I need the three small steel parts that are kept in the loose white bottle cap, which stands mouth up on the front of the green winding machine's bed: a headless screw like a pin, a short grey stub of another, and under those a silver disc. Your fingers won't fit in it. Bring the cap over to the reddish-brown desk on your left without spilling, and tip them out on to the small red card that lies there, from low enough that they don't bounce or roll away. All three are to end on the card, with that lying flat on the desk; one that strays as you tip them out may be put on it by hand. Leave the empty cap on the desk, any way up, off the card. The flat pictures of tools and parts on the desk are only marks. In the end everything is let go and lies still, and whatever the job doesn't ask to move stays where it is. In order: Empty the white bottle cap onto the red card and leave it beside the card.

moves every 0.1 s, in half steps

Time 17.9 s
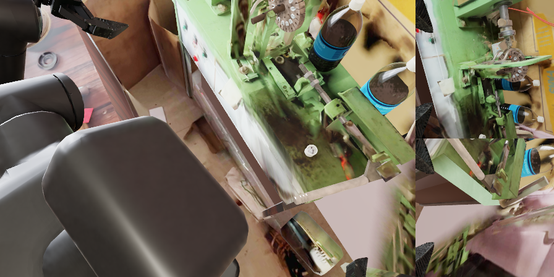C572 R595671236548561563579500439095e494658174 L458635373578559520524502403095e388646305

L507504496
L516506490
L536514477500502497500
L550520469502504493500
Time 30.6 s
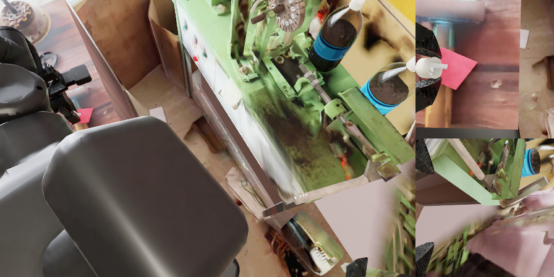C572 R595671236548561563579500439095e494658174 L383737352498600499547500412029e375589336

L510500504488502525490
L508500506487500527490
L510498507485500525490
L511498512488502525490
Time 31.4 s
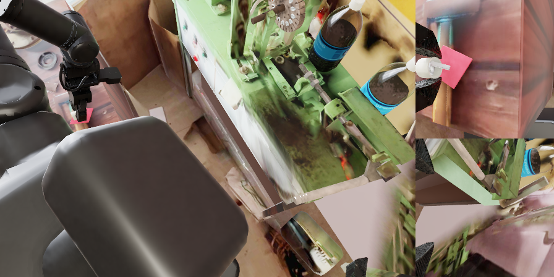C572 R595671236548561563579500439095e494658174 L384737352460589478547499412029e397601354

L497500506487502527490
L493500501485502528490
L485498495487502529490
L484500498487502529490
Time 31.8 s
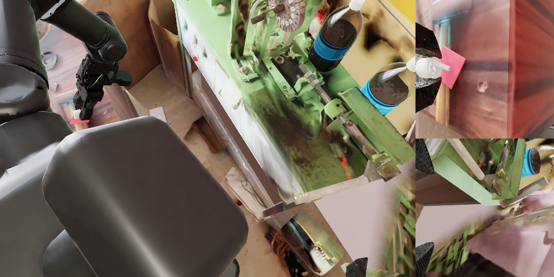C572 R595671236548561563579500439095e494658174 L384736352444577470547499412029e414610359

L483498497485502531490
L482498498487502529490
L482498498488502528490
L477496500488502528490
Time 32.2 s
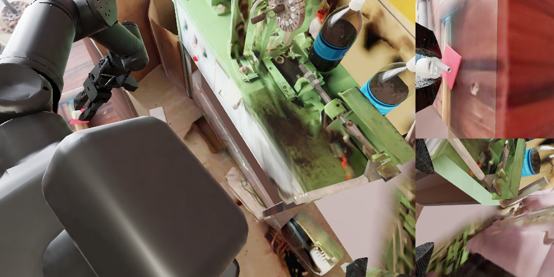C572 R595671236548561563579500439095e494658174 L383736351431562462548499412029e431623356

L482498498490504524490
L480496500492504521490
L480494500495502515490
L482496501497502511490
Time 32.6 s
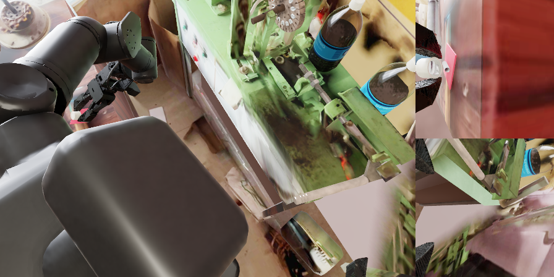C572 R595671236548561563579500439095e494658174 L382736351425552459547500412029e440633350

L483496502498502507490
L484496501
L487496501
L492496500
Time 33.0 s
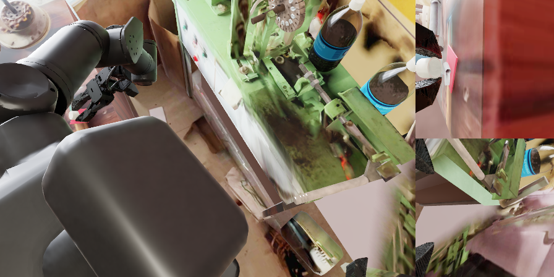C572 R595671236548561563579500439095e494658174 L380736351424550460547500412029e441635349

L494498500
L494498500
L496498501
L496498501
L496498501
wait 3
L499496499503500494490
L499494499504500490490
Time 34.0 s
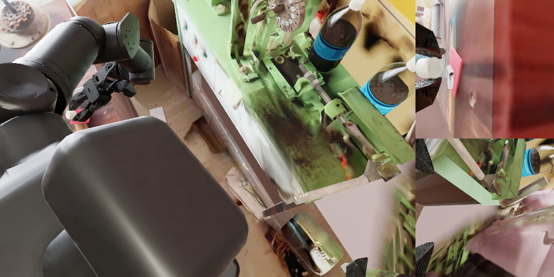C572 R595671236548561563579500439095e494658174 L377734351423551461545501411029e437631351

L513490499509496478490
L521488496513496468490
L531482498519490457490
L544482497524486450490
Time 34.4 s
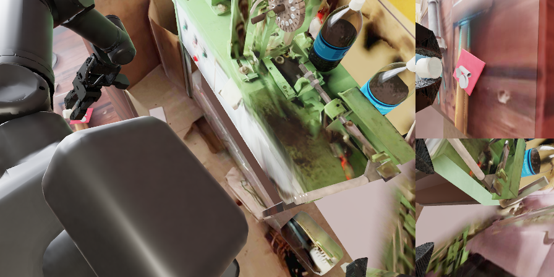C572 R595671236548561563579500439095e494658174 L378731350438571466548501412029e416612358

L552482500529482447490
L558484503532480444490
L562488504537476443490
L561490508539472446490
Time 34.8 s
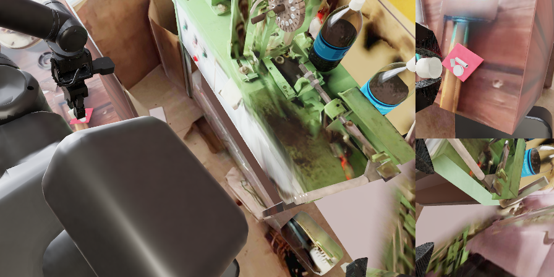C572 R595671236548561563579500439095e494658174 L387728350474594480561500421029e383594344

L556492510541472450490
L552494511543470453490
L545498504546470456490e420492355
L537502495546470459490e435514349
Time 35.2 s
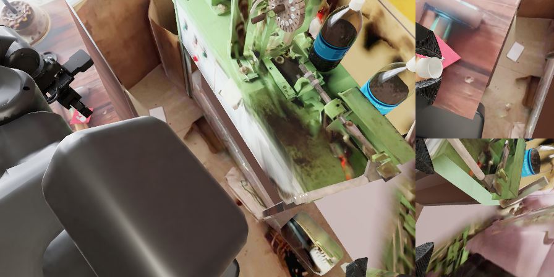C572 R595671236548561563579500439095e494658174 L396728354507599512576502435029e364589317

L543508495546470459490
L540512498547470463490
L535516496547472466490
L531520495547476468490
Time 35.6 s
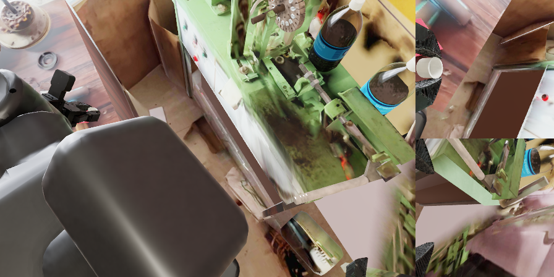C572 R595671236548561563579500439095e494658174 L402729355526583549587502451029e360600289

L524522496544480471490e534608368
L520524498543482473490e550614385
L513522505540486478490
L513524502536490482490
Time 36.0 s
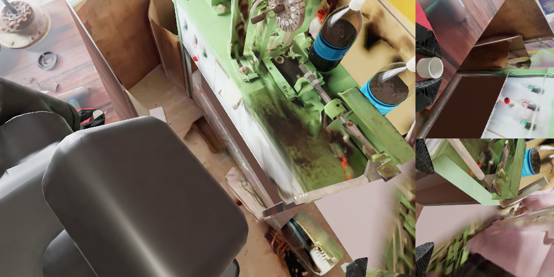C572 R595671236548561563579500439095e494658174 L405732354532559574591500459029e368620269

L507518504530494485490
L506518503524496488490e542570507
L501510507517496495490e521546524
L506512503509500497490
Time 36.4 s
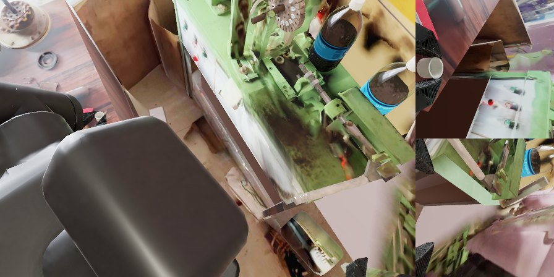C572 R595671236548561563579500439095e494658174 L406735354534545582592500462029e376632267

L506504503
hold
L501498504
L501498504
L501496504
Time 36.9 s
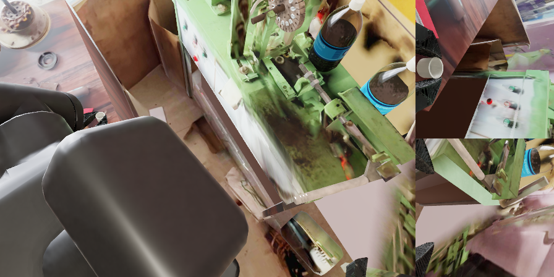C572 R595671236548561563579500439095e494658174 L406735355534544583592500462029e377634268

hold
hold
hold
hold
L500500500500500500515
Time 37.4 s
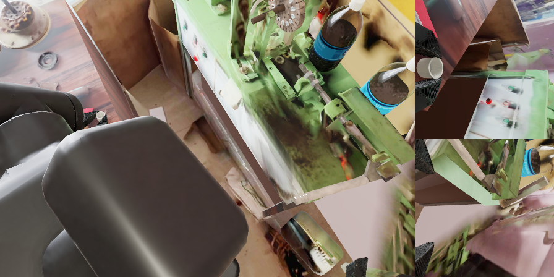C572 R595671236548561563579500439095e494658174 L406735355535544583592500462030e377634268

L499500499500500500515
L499500499500500500518
L499500499500500500512e490496524
L495494489494500503507e468470528
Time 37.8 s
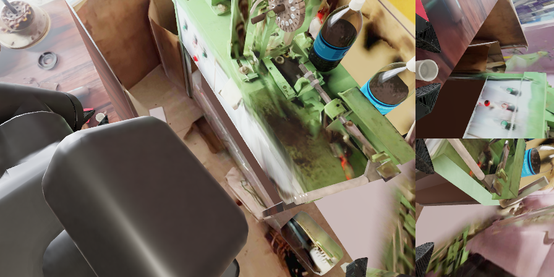C572 R595671236548561563579500439095e494658174 L406734355534544583593500462048e375631270

L496490473486502505500
L484472457476500509500
L478456449469500513500
L476442443463502516500
